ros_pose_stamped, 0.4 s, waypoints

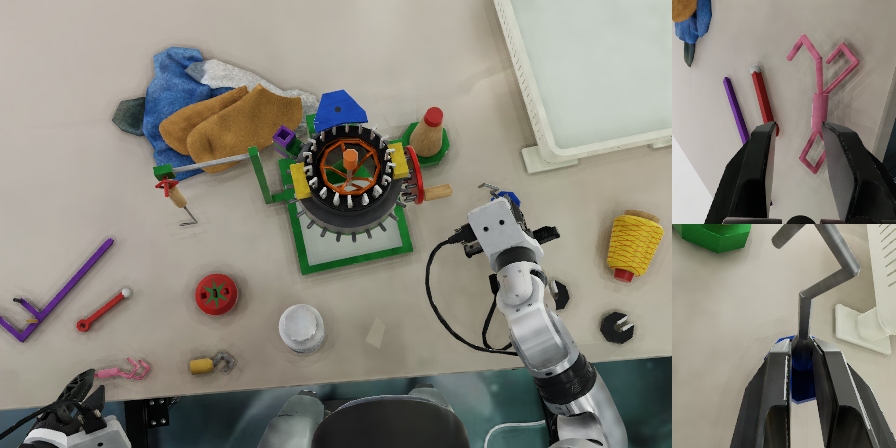R 347 -190 53, 86 -4 -52, 25 -84 48, 11. L 132 338 52, 75 -23 -61, -65 -17 -74, 26. Camera 90 39 927, 26 -1 -96, -4 -100 0
right_pose: {position: {x: 0.3468, y: -0.1902, z: 0.0532}, orientation: {x: 0.838, y: 0.235, z: 0.467, w: 0.153}}
right_gripper: {position: 0.0105}
left_pose: {position: {x: 0.1322, y: 0.3381, z: 0.0524}, orientation: {x: -0.655, y: 0.615, z: -0.395, w: 0.193}}
left_gripper: {position: 0.0262}

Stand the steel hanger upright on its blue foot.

right_pose: {position: {x: 0.3339, y: -0.2069, z: 0.0527}, orientation: {x: 0.841, y: 0.097, z: 0.518, w: 0.126}}
right_gripper: {position: 0.0000}
left_pose: {position: {x: 0.1176, y: 0.3430, z: 0.0463}, orientation: {x: -0.664, y: 0.621, z: -0.374, w: 0.184}}
left_gripper: {position: 0.0273}
